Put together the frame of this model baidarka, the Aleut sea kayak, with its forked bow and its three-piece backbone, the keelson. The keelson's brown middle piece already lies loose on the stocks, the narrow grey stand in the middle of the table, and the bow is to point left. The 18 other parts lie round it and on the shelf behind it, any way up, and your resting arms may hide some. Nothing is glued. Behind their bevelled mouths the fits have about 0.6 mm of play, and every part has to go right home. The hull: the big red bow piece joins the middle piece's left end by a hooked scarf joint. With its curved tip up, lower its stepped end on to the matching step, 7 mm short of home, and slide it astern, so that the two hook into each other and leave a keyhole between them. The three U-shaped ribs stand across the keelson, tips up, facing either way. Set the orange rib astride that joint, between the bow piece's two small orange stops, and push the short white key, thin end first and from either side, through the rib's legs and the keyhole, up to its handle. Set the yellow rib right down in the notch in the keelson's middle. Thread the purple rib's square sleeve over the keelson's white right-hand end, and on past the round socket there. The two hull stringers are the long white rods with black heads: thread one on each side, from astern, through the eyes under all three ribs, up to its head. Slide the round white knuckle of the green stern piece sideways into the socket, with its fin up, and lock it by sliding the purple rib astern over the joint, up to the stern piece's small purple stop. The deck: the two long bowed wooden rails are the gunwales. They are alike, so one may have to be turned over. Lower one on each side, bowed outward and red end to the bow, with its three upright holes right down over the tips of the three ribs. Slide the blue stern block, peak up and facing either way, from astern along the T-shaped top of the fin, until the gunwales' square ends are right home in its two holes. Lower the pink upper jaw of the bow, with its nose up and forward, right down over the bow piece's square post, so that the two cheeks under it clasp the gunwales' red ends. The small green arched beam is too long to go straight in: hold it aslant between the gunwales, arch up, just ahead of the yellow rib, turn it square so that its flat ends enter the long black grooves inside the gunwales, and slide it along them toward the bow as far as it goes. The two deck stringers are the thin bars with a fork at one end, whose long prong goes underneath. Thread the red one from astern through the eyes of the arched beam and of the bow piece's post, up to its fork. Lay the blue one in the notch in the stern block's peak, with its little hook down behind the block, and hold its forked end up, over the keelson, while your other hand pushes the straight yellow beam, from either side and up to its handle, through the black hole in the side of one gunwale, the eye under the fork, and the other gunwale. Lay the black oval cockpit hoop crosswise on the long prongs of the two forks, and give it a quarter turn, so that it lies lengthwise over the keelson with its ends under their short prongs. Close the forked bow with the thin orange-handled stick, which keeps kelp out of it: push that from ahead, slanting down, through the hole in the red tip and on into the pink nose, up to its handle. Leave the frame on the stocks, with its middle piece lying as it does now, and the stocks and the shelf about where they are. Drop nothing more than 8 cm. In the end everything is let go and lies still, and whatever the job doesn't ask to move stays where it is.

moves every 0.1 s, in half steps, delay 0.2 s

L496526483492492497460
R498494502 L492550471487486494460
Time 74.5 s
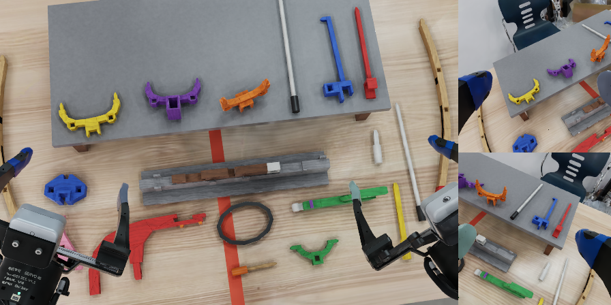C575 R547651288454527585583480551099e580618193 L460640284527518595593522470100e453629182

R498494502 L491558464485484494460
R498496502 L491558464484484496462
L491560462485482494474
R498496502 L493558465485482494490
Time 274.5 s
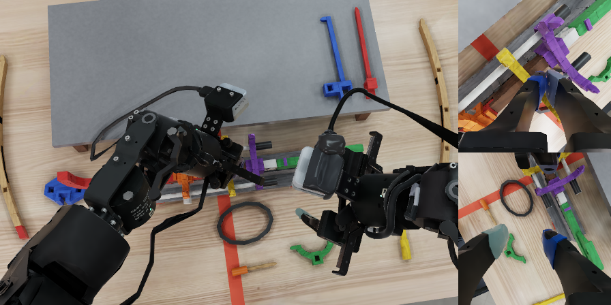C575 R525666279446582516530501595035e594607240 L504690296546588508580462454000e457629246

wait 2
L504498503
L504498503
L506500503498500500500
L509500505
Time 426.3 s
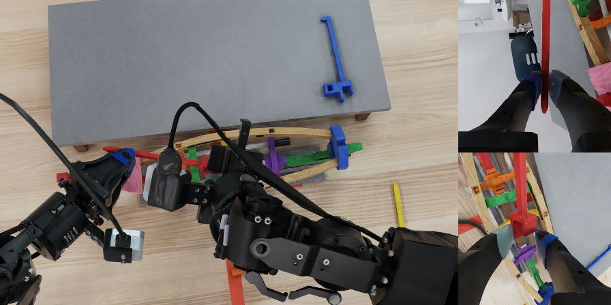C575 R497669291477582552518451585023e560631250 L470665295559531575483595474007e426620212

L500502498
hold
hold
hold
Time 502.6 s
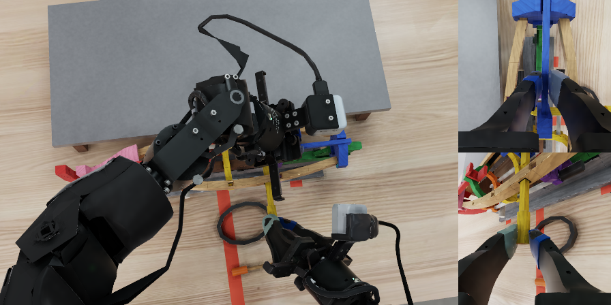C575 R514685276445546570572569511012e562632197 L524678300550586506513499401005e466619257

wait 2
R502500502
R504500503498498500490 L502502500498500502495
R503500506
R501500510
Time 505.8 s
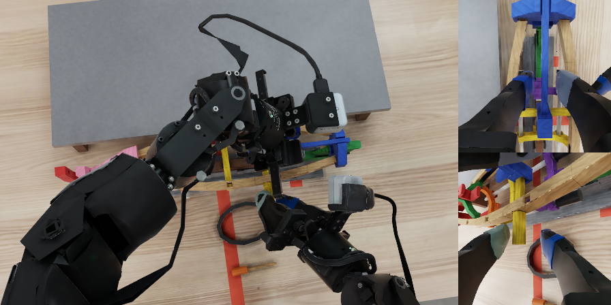C575 R513686284445548568572569510034e561635204 L524679300550586504513498401021e467619258

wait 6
R515478494
R530456488
R538454485509496491500
R537462481516490482500
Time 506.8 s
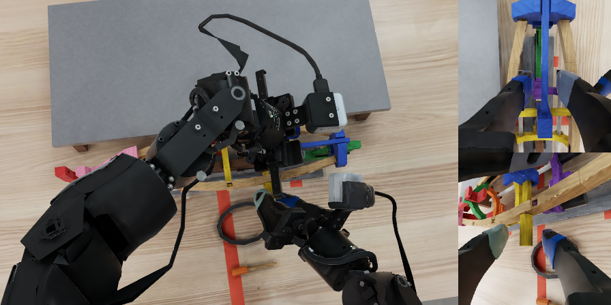C575 R514682284444547568571569511035e562634203 L524679300550586504513498401022e467619258

R533472478519486476500 L492474499
R533476478521486475500 L480450499
R529482478521486477500 L472442484508502503500
R527484479519486478500 L464452465515504510500
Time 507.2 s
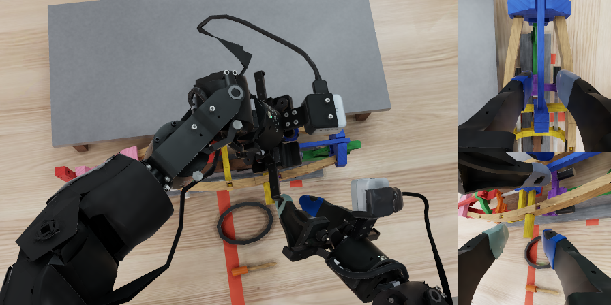C575 R521675281445547569578558523035e568630198 L523676299549587503512497401022e465619257

R520490484512490485500 L475466460511506508500
R520490484512492485500 L480486449509506505500
R520490483514490484500 L472498440511504509500
R520490483514490484500 L468502433511506511500
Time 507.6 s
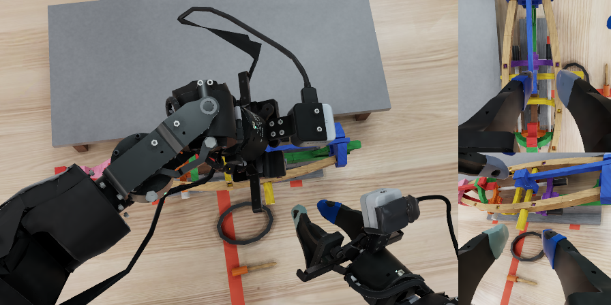C575 R526673278445546570582544536035e574625196 L517668295544589509510505401022e453619255

R522490483514490484500 L473508432511506511500e468528455
R523488481514488484500 L473516432513506512500e473534446
R520490483514490484500 L476520434509504509500
R520488483514490484500 L480534449509504509500
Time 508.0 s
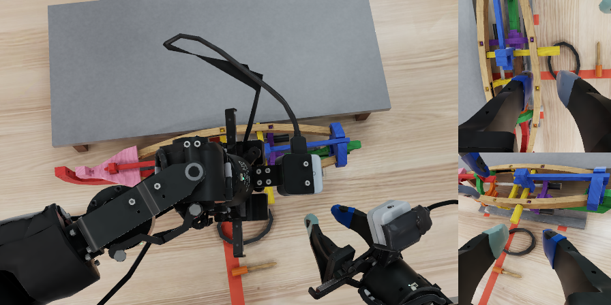C575 R530671275446545571584530545035e577621194 L510669283536592516506515401022e446622248

R523488481514490484500 L481554457511506511500
R522490483514490484500 L483560457509506511500e499536445
R520490483512490483500 L489562464507504509500e510538443
R518490484512490485500 L494560471505502507500
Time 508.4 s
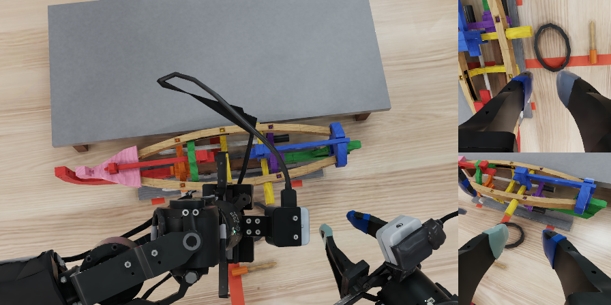C575 R534668273446543572583515554035e581617192 L505676275529593524501525403022e442626240

R516490486510492487500 L495554477505504509500
R513494490508494489500 L496544481505504507500
R507494493505496495500 L500526488e514520470
R504498497 L499522492500500502500e516520468
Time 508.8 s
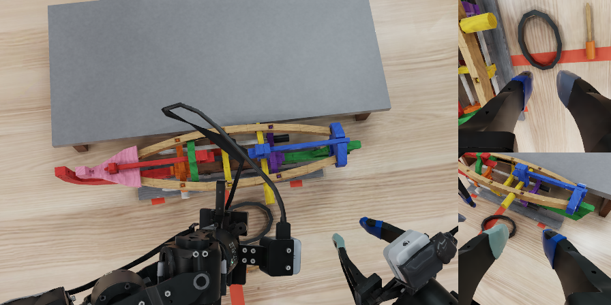C575 R537667270445543572580503559035e583613191 L503687270524593529497531405022e444631232

R501498496 L503522494500498502500
L501524494
L501520496
L501518494500502502500
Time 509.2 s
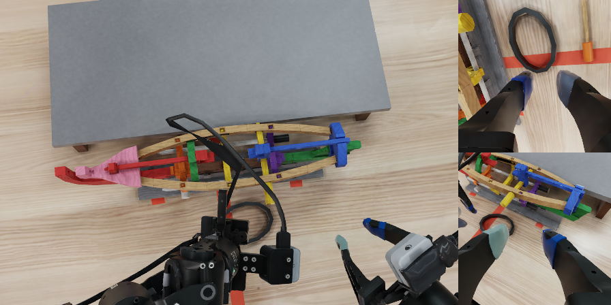C575 R538666270445543572580501560035e584612191 L503691269522593530495532405022e446634228

L501518494e513510481
L503518494502500500500e513512479
L501516494
L501510496
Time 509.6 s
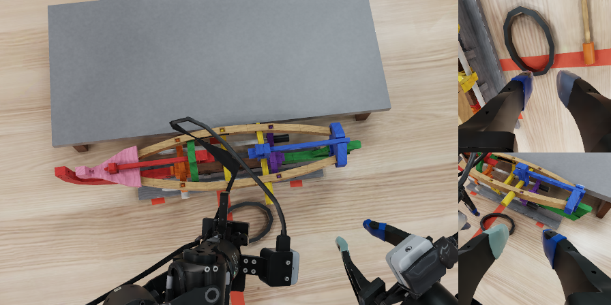C575 R538666270445543572580501560035e584611191 L502695269521593531494533406022e447635227

L502504498
L504500499
hold
hold
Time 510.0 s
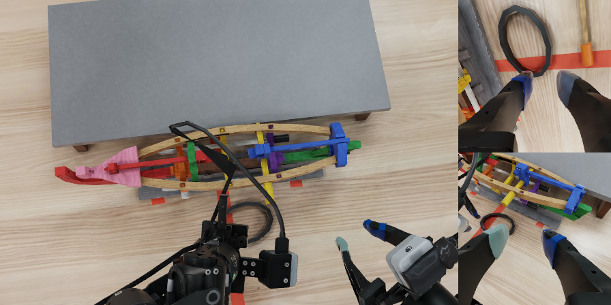C575 R538666270445543572580501560035e584611191 L502696269520593531494533406022e448636226

hold
L504514501
L506524503
L502526502
L502518502
L501514504
L501514504e513508492
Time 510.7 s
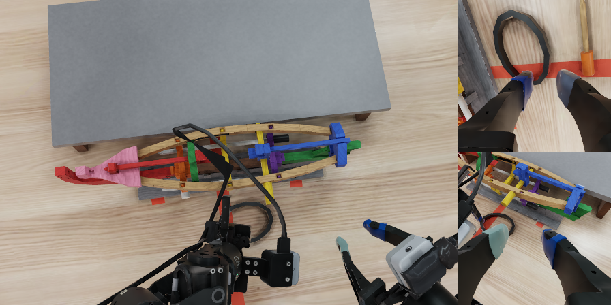C575 R538666270445543572580501560035e584611191 L503700269521593531495533406022e449636226

L499516504e513508490
L500516500
L500516500
L500510502
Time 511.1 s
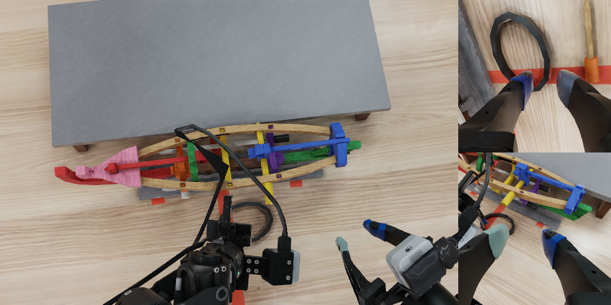C575 R538666270445543572580501560035e584611191 L504703270521592532495533406022e451637225

L500504502500502502477
L500500502502502500477
L500500502502500500489
L500500502500500500494
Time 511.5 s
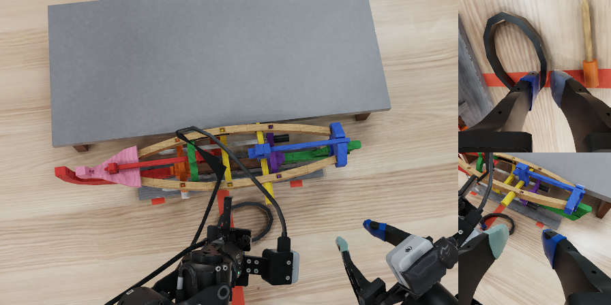C575 R538666270445543572580501560035e584611191 L504704270521593531494533406008e452637225

L500500502500500500494
L498500502500500500494
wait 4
R493498509511490493490 L495470493
R486496518522478487490 L492442487
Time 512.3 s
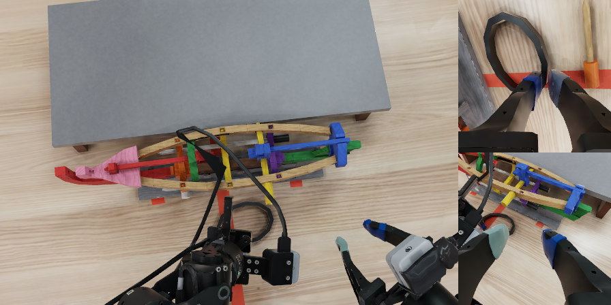C575 R538666270445543572580501560035e584611191 L504704270521593531494533406006e452637225

R487496519515484490494 L495454491
R490498517513488492500 L487462478499494496494
R484498516517484490500 L468458464497486494494
R486498516515484490500 L468458468499486492494
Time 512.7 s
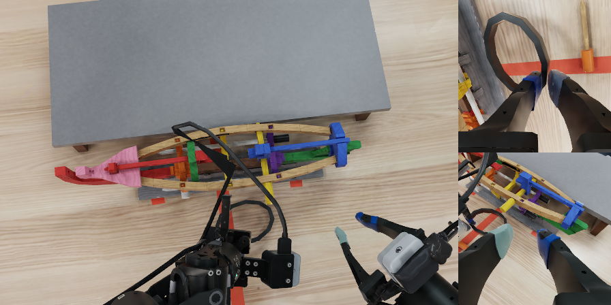C575 R536665272441539571573488568026e585613194 L503696268521592532495534406006e448636223

R487498519515484490500 L483448488497482490494
R486496518518482488500 L491434505496476487494
R487498519517484490500 L494434515500478486494
R486498518515484492500 L494436515498480486494
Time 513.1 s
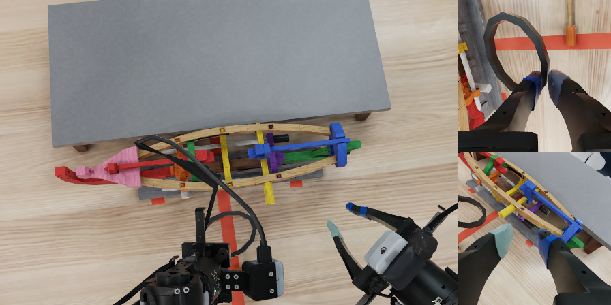C575 R533664275436536568563475573026e586615198 L498687264523592531508530405006e442634218

R486498518515482490500 L494432515496478485494
R487496519517482490500 L495430522500478486494
R488498517517484490500 L494434529500480484494
R488498517516484488500 L493432537498480484494
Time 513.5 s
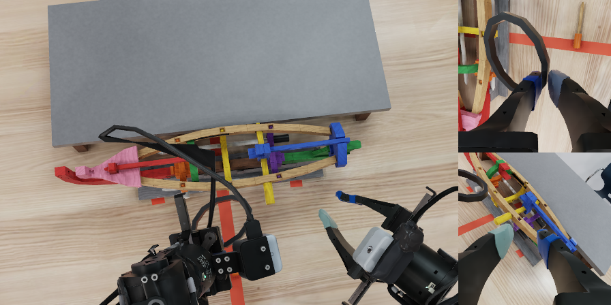C575 R531663279430533564552462577026e587617203 L497674266527591532525526407006e442634217

R486496518518484488500 L488430543498478484494e491488537
R487496521517484490500 L490446557500480482494e488484543
R486498518517484490500 L485466571500482484494
R487498519518482488500 L482478576498482486494
